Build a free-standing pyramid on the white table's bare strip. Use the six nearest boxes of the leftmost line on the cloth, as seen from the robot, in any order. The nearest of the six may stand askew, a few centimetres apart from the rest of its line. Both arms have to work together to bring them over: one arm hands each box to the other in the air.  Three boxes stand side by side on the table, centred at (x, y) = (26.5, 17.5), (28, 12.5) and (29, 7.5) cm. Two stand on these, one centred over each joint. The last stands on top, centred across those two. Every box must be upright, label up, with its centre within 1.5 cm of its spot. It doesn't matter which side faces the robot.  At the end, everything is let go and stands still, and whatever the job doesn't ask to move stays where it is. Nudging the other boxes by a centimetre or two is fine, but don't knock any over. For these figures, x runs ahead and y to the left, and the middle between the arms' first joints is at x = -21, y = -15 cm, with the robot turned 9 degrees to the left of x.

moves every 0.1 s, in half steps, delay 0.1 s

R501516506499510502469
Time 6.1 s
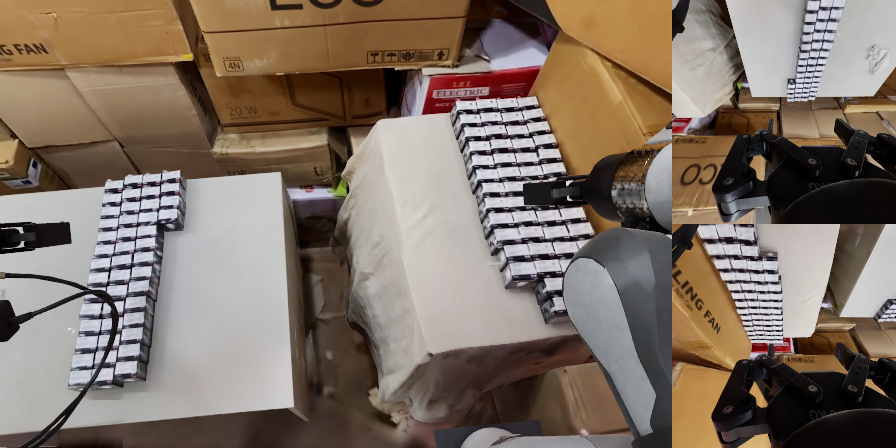C564 R576637329496588548400500491087e573593179 L399640316497589546400501493087e422594167

R501530511497522503469
R500566526495542503473
R501586534491556505482
R500610544489562507491
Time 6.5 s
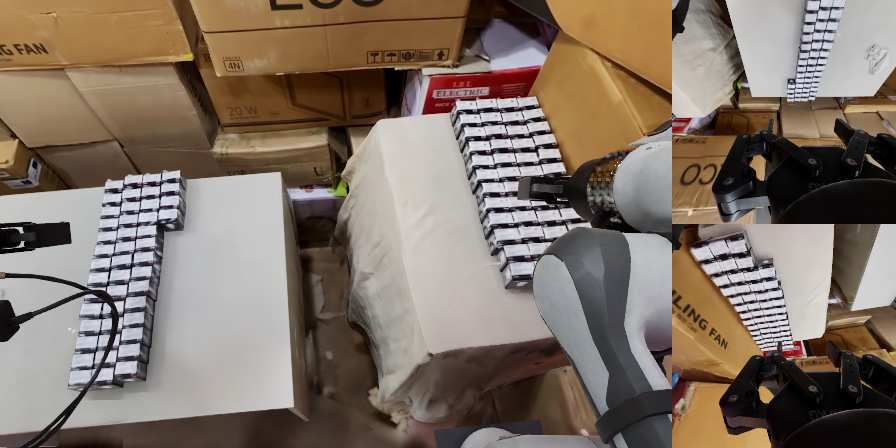C564 R576649333505590544402496520057e567587186 L399640316497589546400501493087e422594167

R501612550491564508500
R499618548491566508500
R501616547489568507500
R499614548489566507500
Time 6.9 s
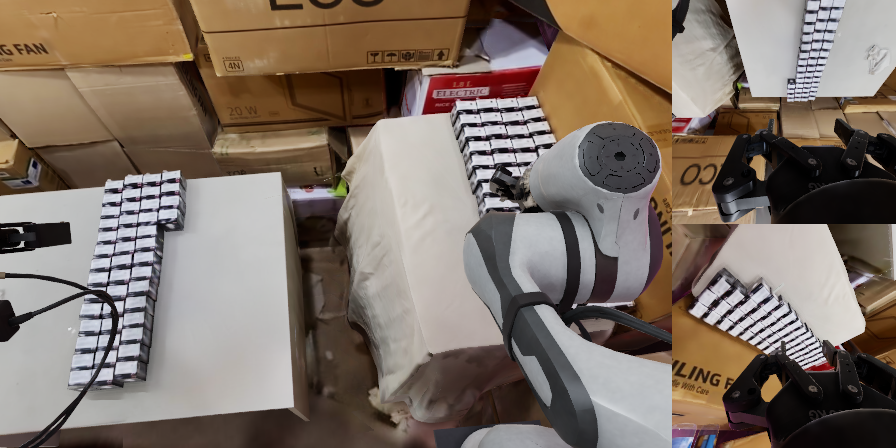C564 R576671340516593532420493560056e557575207 L399640316497589546400501493087e422594167

R500614551489564507500
R501614550489566507500
R501608547489564507500
R499560533495536503500
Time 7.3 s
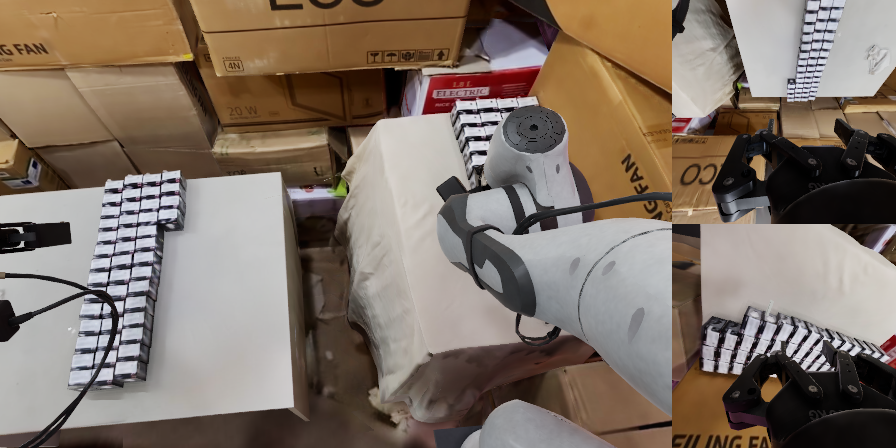C564 R576695349522597514459496591056e557568240 L399640316497589546400501493087e422594167

R498546524496534502500
R499548517495550503500
R495552519492540504500
R505532522495522506500
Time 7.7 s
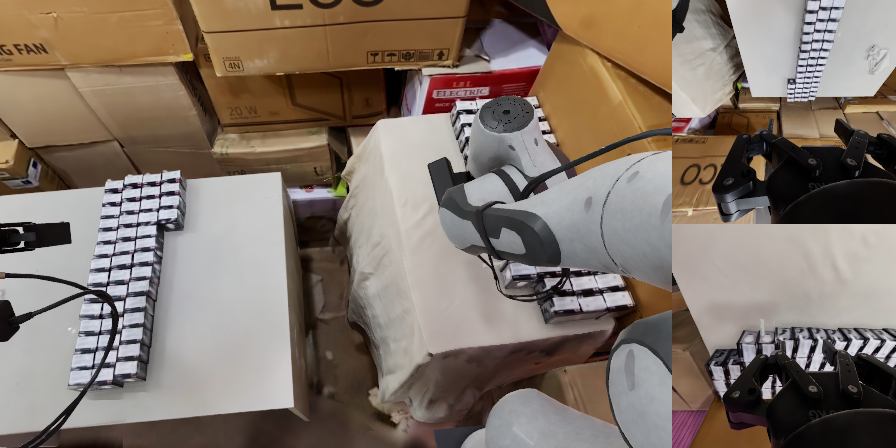C564 R576707353521598503489499599056e568569258 L399640316497589546400501493087e422594167

R505502507498508499500
R491494498
R497498497
hold
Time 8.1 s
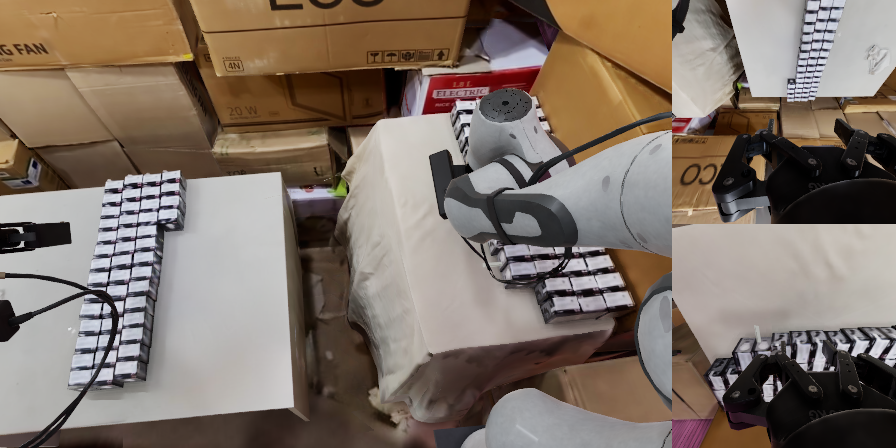C564 R576709355520598500496501600056e575571265 L399640316497589546400501493087e422594167

hold
hold
hold
R500512500
R502524501
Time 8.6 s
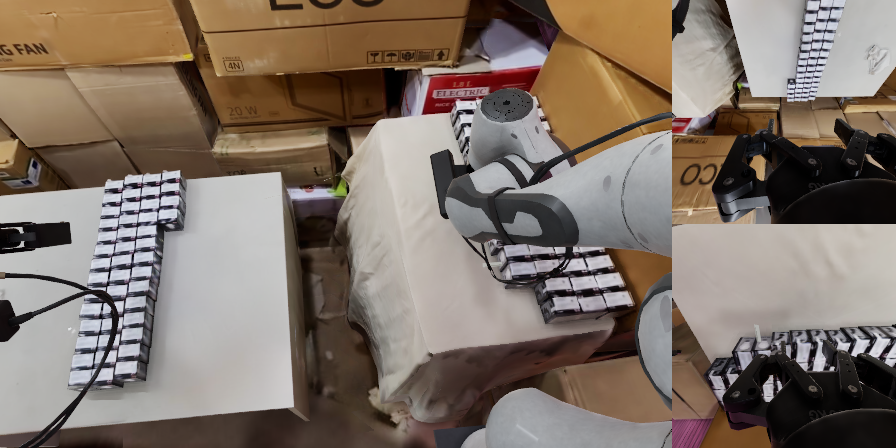C564 R576709355520598500496501600056e576571265 L399640316497589546400501493087e422594167

R502548504
R504560508
R504560508
R504550508
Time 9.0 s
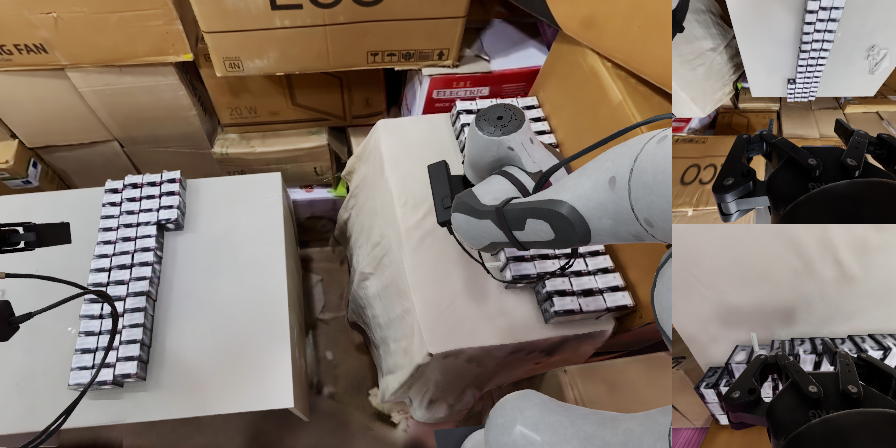C564 R577721355520598500496501600056e582575272 L399640316497589546400501493087e422594167

R509532508
R513522506
R519508505
R519504502
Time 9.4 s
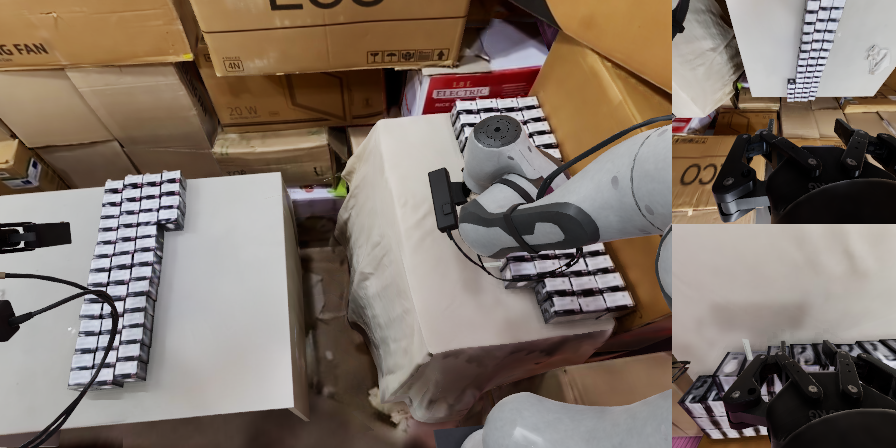C564 R579725356520598500496501600056e586578277 L399640316497589546400501493087e422594167

R516502503
R519502502
R512500502
R507500501
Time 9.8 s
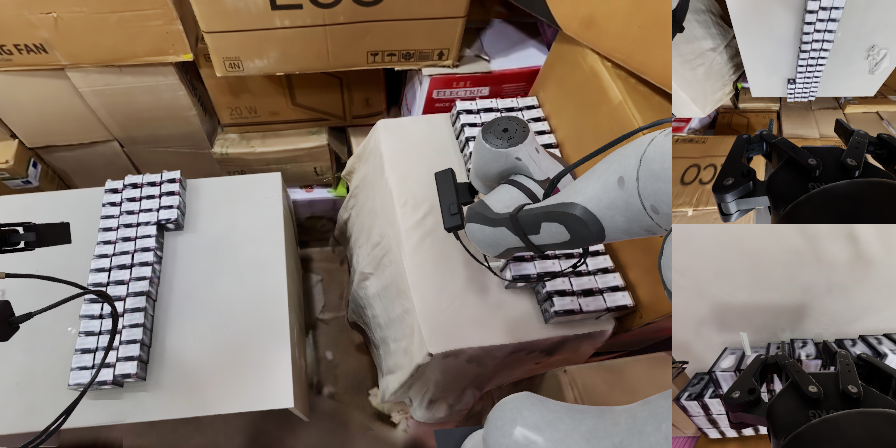C564 R582726356520598500496501600056e587578277 L399640316497589546400501493087e422594167

R504500501501500498460
R504500501501500498460
R504500501500500500460
R503500500500500500460
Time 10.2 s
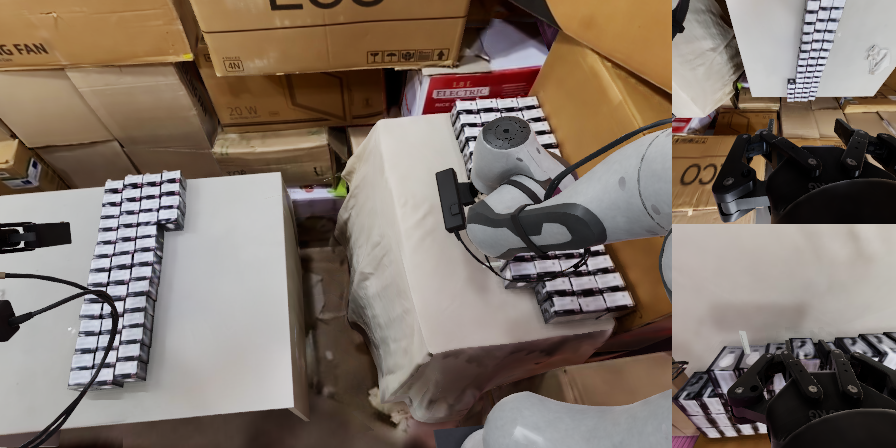C564 R582726356521598500496500600039e587578277 L399640316497589546400501493087e422594167

R503500500500500500465
R503502500500502500468
R503502500500502500468
R503502500500500500468
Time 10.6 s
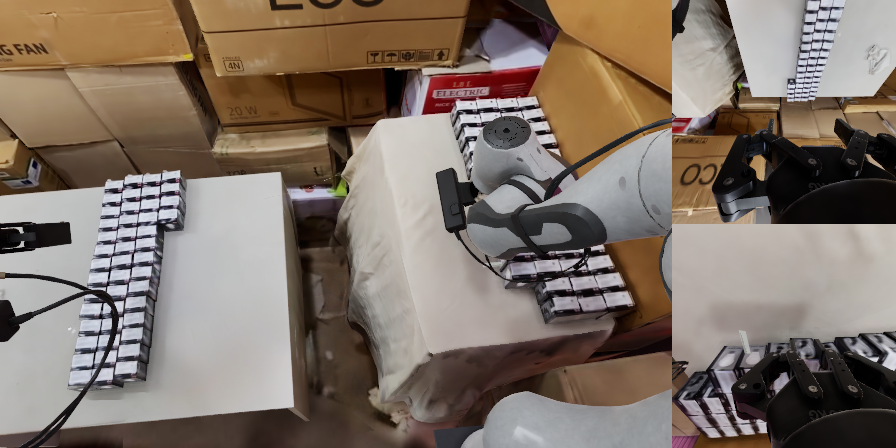C564 R582726356521598500496500600031e587578277 L399640316497589546400501493087e422594167

hold
R494500501
R487500500
R487500500500500500514
R491500498500502500514
R504500498500502500514
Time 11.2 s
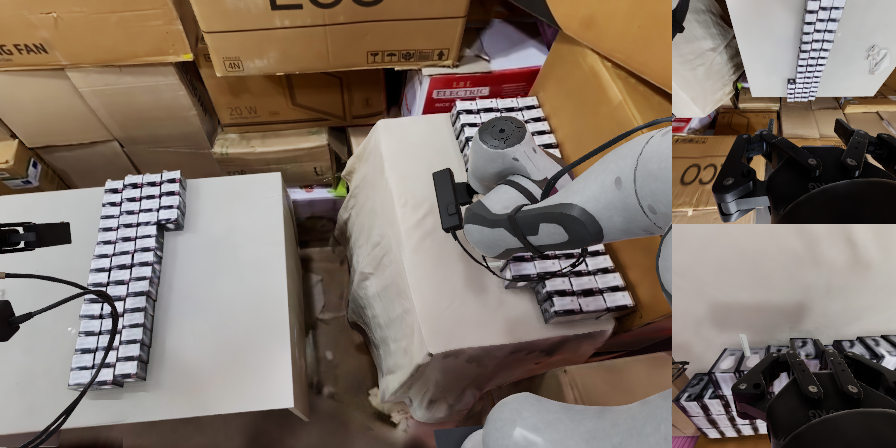C564 R581725356521598501496500600032e586578277 L399640316497589546400501493087e422594167

R513502500500500500514
R513502500500500500506
R506500502
R500500500502500501460
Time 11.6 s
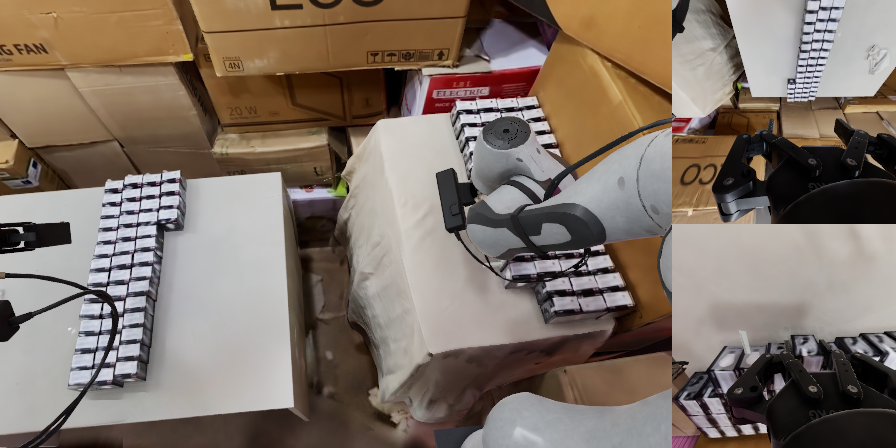C564 R583726356521598500496500600046e587578277 L399640316497589546400501493087e422594167

R502500501500500500460
R503500500500500500460
R503500500500500500467
R501500498500500500468
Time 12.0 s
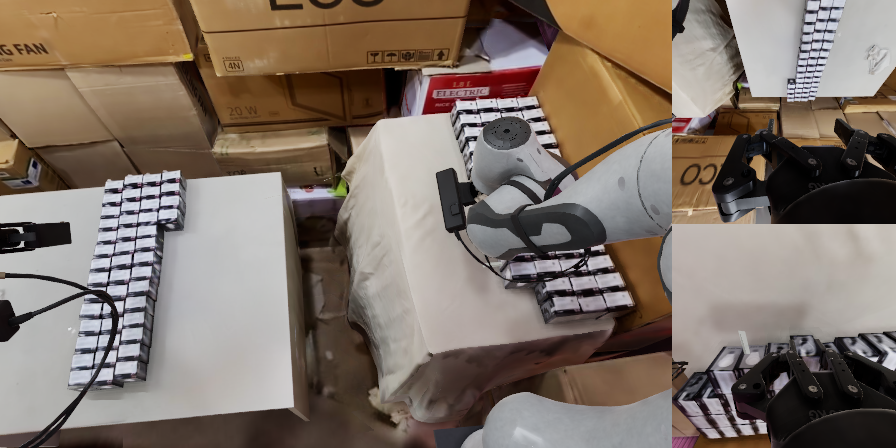C564 R582726356521598501496500600032e587578277 L399640316497589546400501493087e422594167

R501500498500500500468
R493496499500500500468 L512500510500500500472
R486492499 L526500521500500500472
R464480497 L559504545500500500475
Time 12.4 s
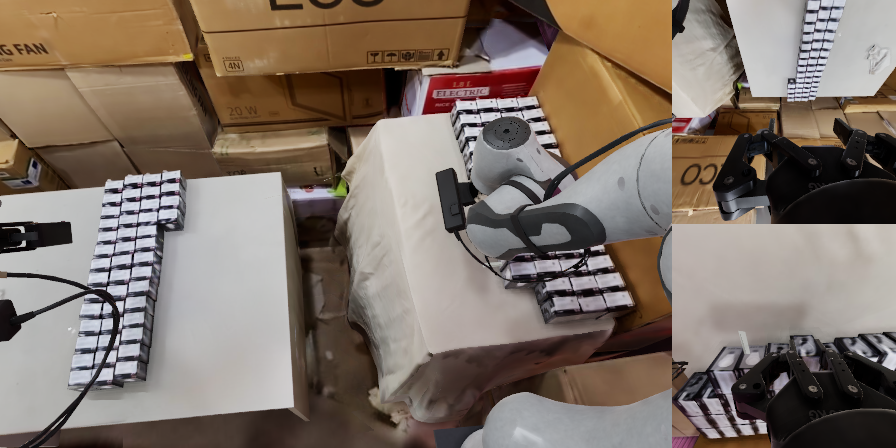C564 R582725356521598501496500600032e586577277 L401640316497589546400501493080e422592169

R451470497 L579506561500500500485
R435462494 L597508574500506500495
R430460495 L602510577500510500500
R422470488499482502490 L606516578500536497500
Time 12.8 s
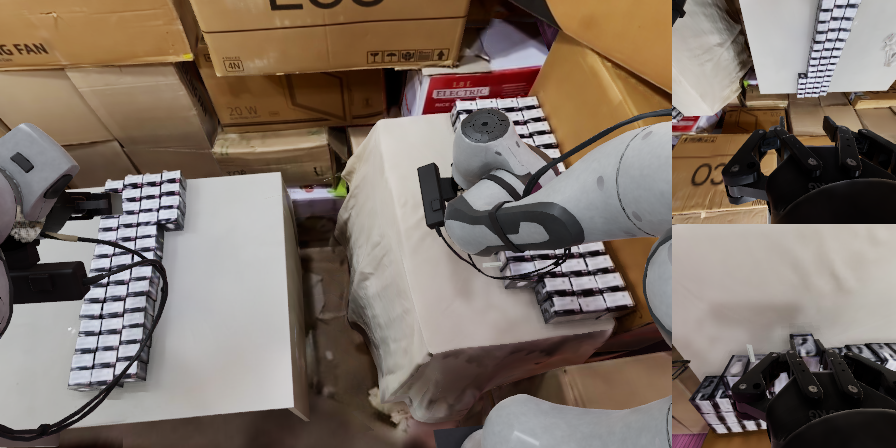C564 R569718356521598501495500600032e579575273 L420642331499589546400500498059e417582182

R419480483497464500490 L611522576500560497500
R418490477499448502490 L607528571499576494500
R418490480499436502490 L607532568501584496500
R420494479499430502490 L611542564501586496500
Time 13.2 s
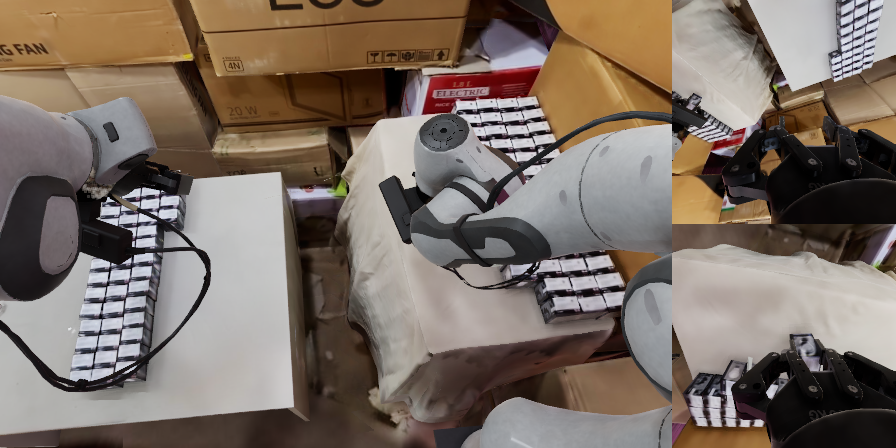C564 R551715352519598508458501591032e573572269 L444648345523589540413500549059e409572204

R420496479499430502490 L607548561499586494500
R418498480499430502490 L603558550499584494500
R456498488500462500490 L560534531498550496500
R453498488500462500490 L557540528500550497500
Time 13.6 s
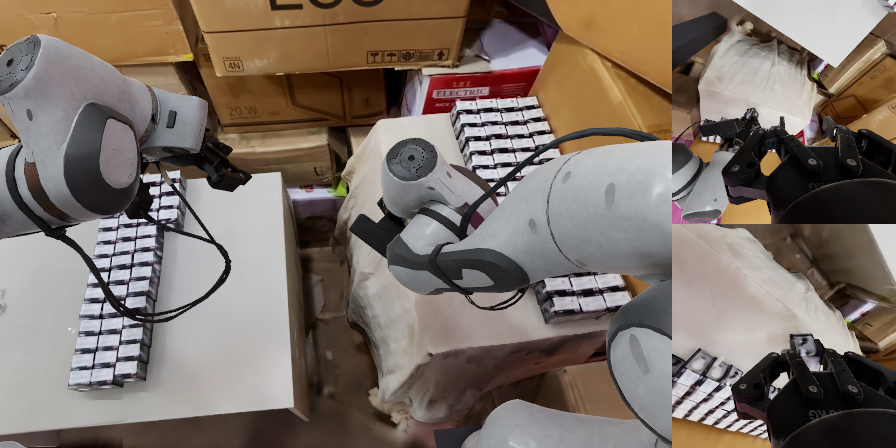C564 R535715348513598514423501564032e569571266 L463659355542588521450503587059e409567229

R471498495500470500490 L538522510503538497500
R446500484500460503490 L561556521498552496500
R434500483499438502490 L574580516503576500500
R414502476497428503490 L586602511498588496500
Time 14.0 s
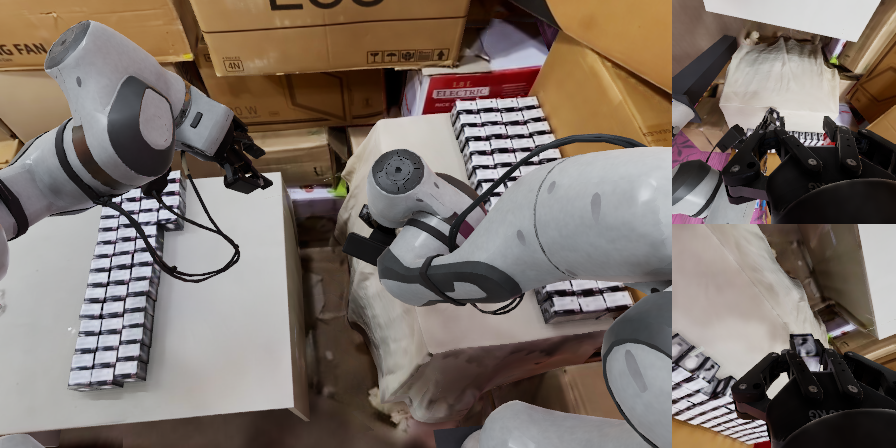C564 R527715346509598517408501538032e567571266 L473667355548588506484501599059e418568242

R416502476497430500490 L576610510500586497500
R420502482499430502490 L557604490498586496500
R420502482499428502490 L546600481500586497500
R436502484497434503490 L532588480500580497500
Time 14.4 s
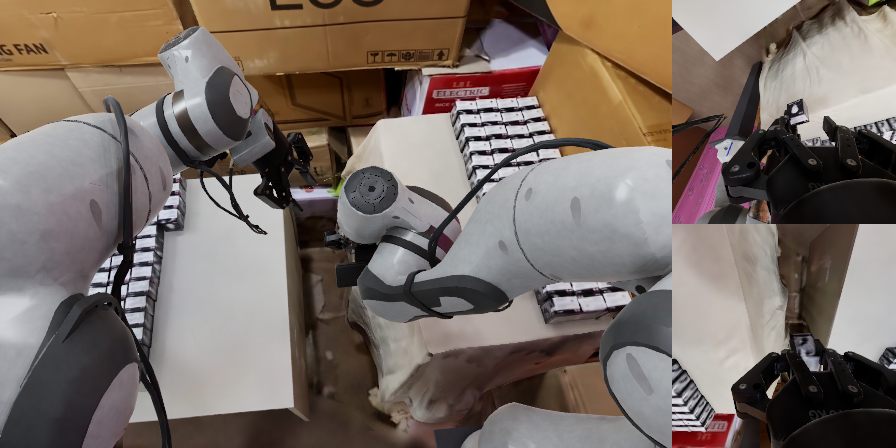C564 R507715340497598518403501477032e568572269 L488693353541587471556501583059e441580266

R448502489496438502490 L524574480501574498500
R468500495499458502490 L509538489498550499500
R481500498499478502490 L504520495500528500500
R496500499500490500490 L498506499501512498500
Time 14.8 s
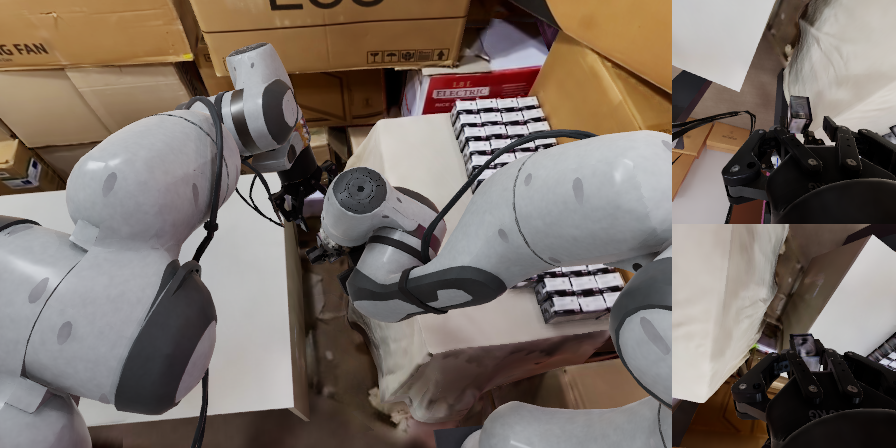C564 R500715339491599515415500447032e570574274 L492704350528587458584500555060e448588275

hold
hold
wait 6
L504510495
L507522488
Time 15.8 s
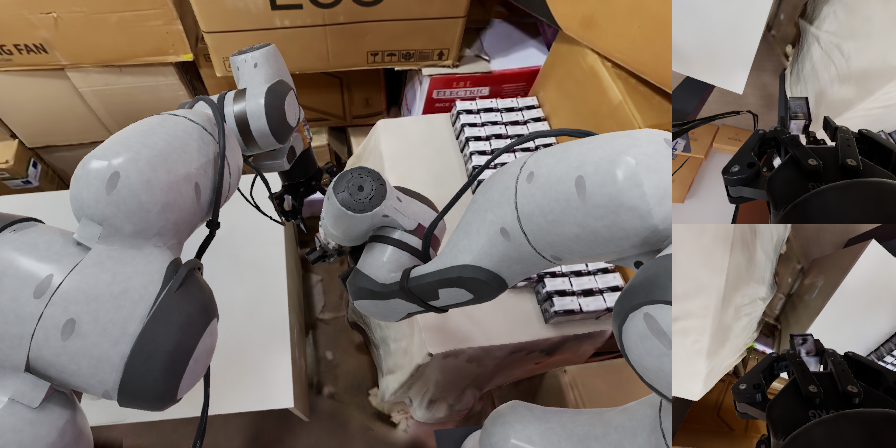C564 R499715338491599514416500446032e571575275 L492705350527587458584500554060e448589276

L511536480
L515542479
L512538482
L510528488
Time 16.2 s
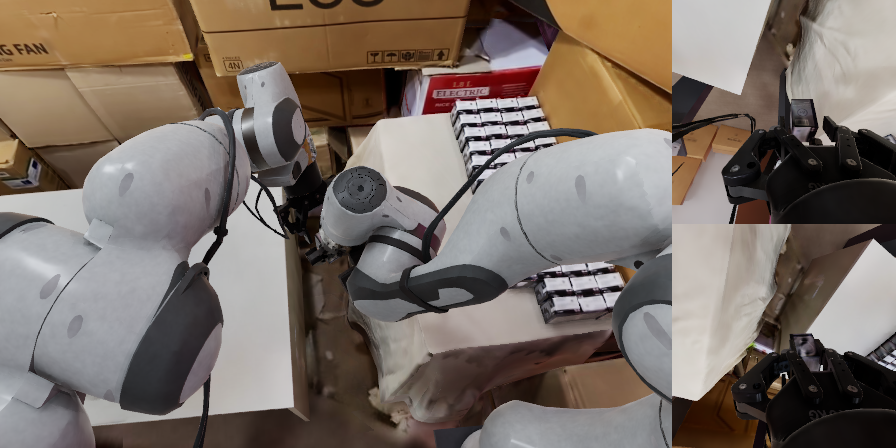C564 R499715338491599514416500446032e571575275 L494711346527587458584500554060e449589276

L505516494500500500460
L503510497500500500460
L503508500500500500460
L502504501500500500460
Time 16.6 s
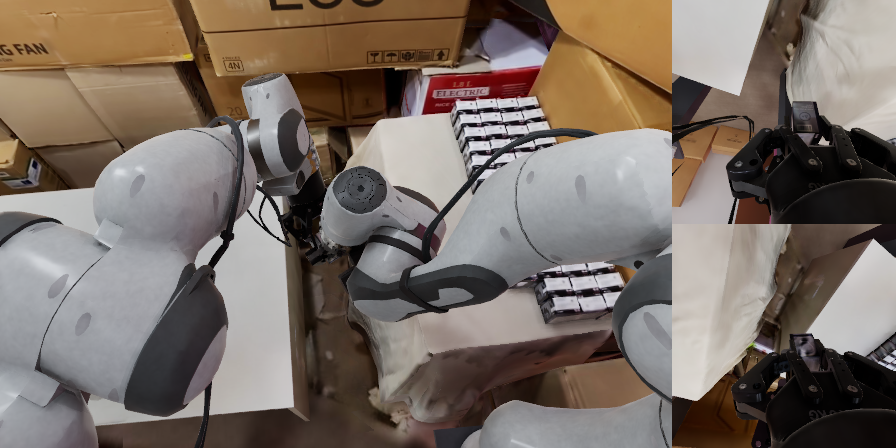C564 R499715338490599514416500446032e571575275 L495714344527587458584500554042e450590276

L502502501500500500463
L500502500500500500468
L500502500500500500468
L500504500500500500468
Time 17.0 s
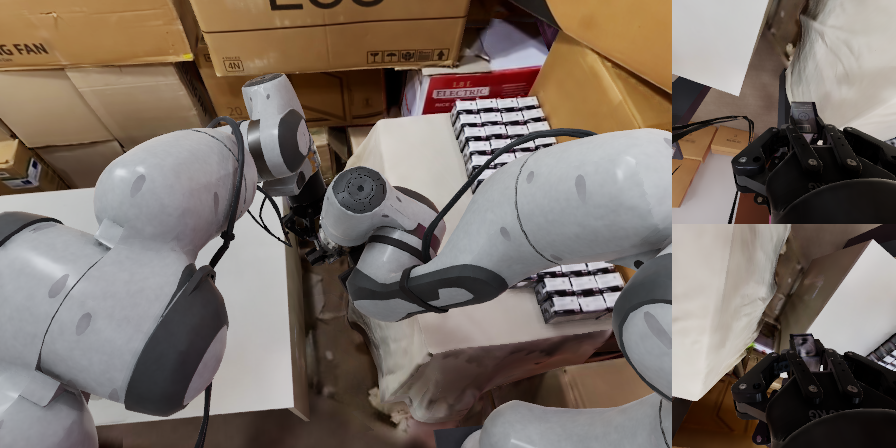C564 R499715338491599514416499446032e571575275 L495714344527587458584500554032e450590276

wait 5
R502500501501500498525
R500498500501500498525
R500498500500500500525
R501500496500500500518
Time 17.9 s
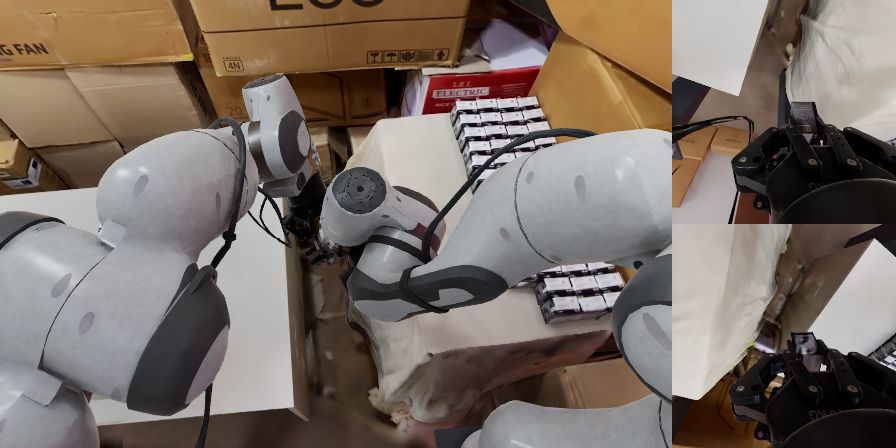C564 R499715339491598515416500446043e571574274 L495715344527587458584500554032e450590276

R509496489499500502509 L493492515
R517490483 L484490526
R545482492498506499500 L461494551497496500490
R562482499498512499500 L445500568497492500490
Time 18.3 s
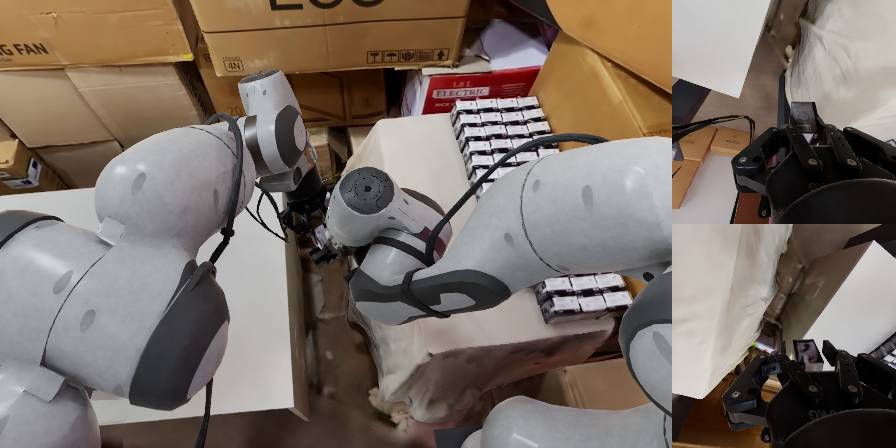C564 R503713338491598515415500448057e570573270 L492714348527587459584500555032e449591278

R577484516500530500500 L420520567498474499490
R582490523500548500500 L409536552498456499490e453506529
R580494531501560498500 L403556527501442498490e452492515
R580496534500566500500 L407562517501436498490
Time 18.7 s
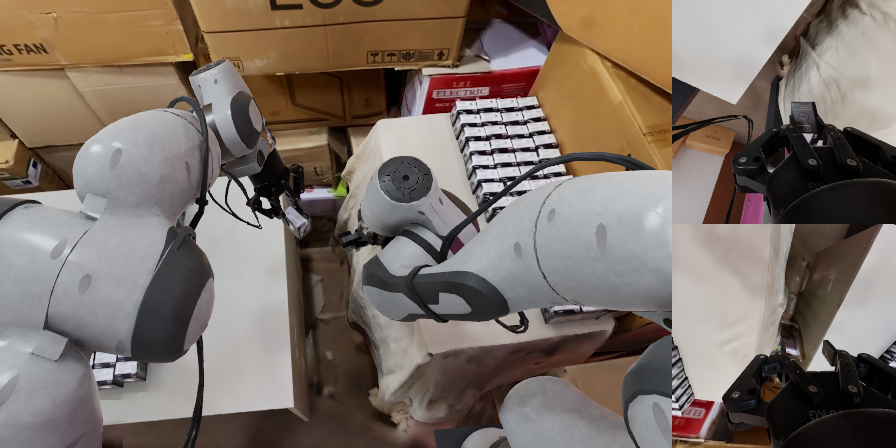C564 R521710344497598518402501479057e567569260 L472722361538587468563501577032e443595285

R578498537500566500500 L415568503501434498490
R578496540500566497500 L418574500501434498490
R576498543500566497500 L426588502500434500490
R573500543500566497500 L438600504502436501490
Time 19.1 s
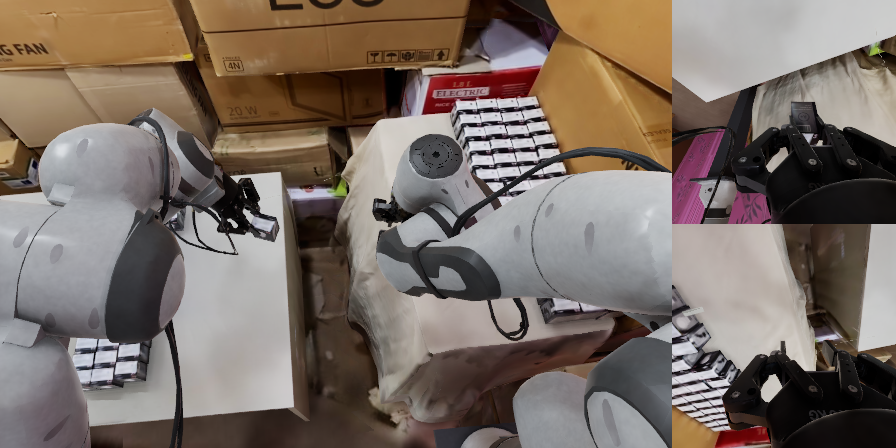C564 R539709353507598518405501530057e559570259 L453737362549587490518501598032e437596288

R574504542500566500500 L465608508503446500490
R574500545500568500500 L479610506503456500490e482558547
R572502545500568500500 L497592507501474498490e482558545
R570504547500566500500 L502576510501490498490
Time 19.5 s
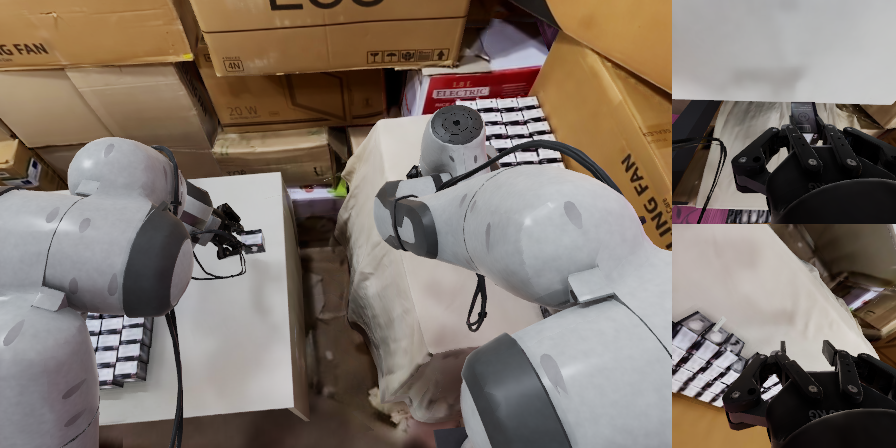C564 R556709363516598513432501574057e543575262 L447760361548587506486501599032e436605295

R568506547500566500500 L507542511
R568504547499566502500 L508524506
R551504539499562502500 L505504504
R540504533499558502500 L503500503
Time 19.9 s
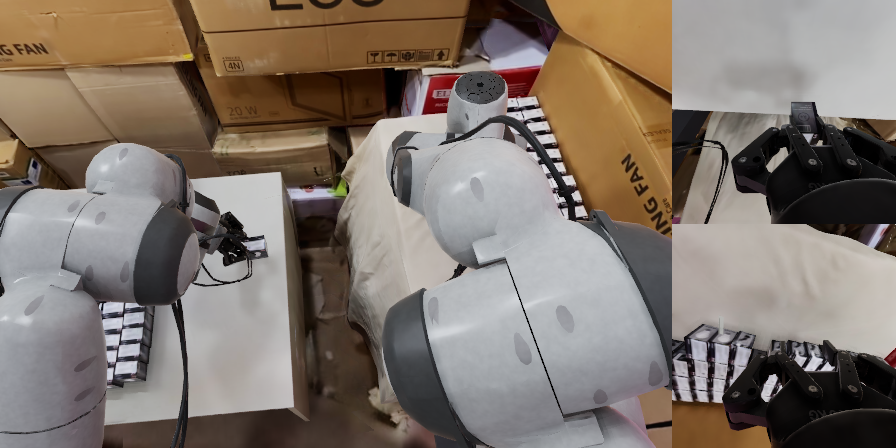C564 R572709372520598505476500597057e533583271 L447766362549587507485501599032e435611299

R521504519500540500500
R510504510499522502500
R497502500500510503500
R496502499
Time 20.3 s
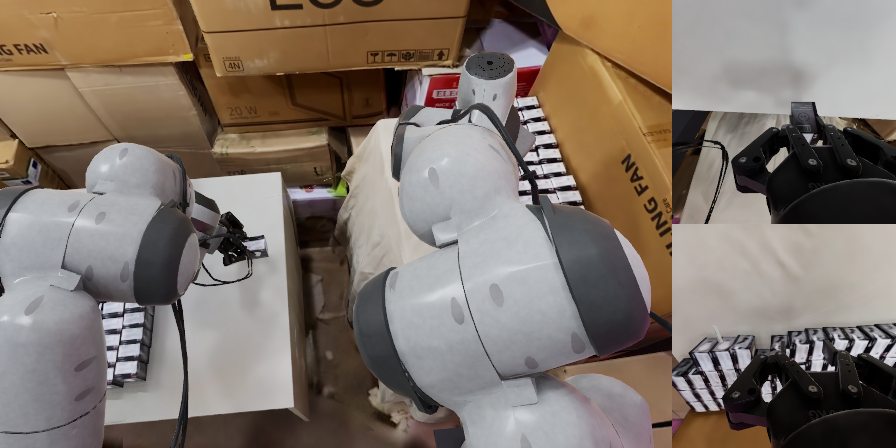C564 R575710375521598501496500600057e529588276 L447766362549587507485501599032e435611299

R493502499
R494502498
R496502499
R496502499
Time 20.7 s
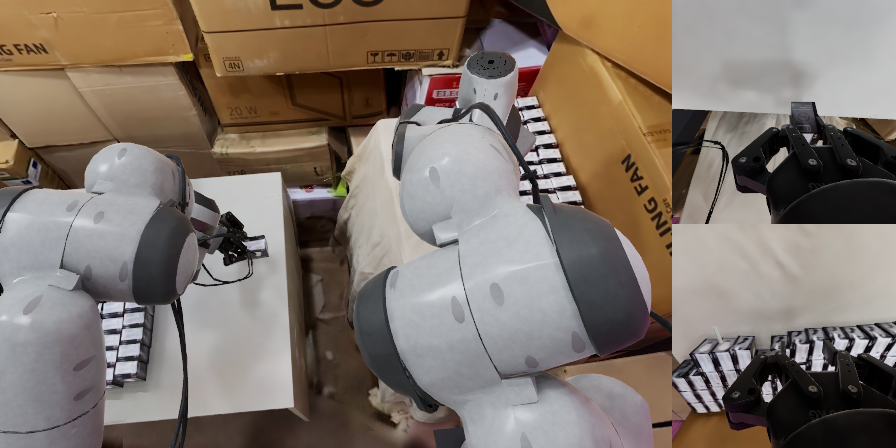C564 R575710375521598501496500600057e529588276 L448766363549587507485500599032e434611299

R496502499
R496502499
R496502499
R497502497
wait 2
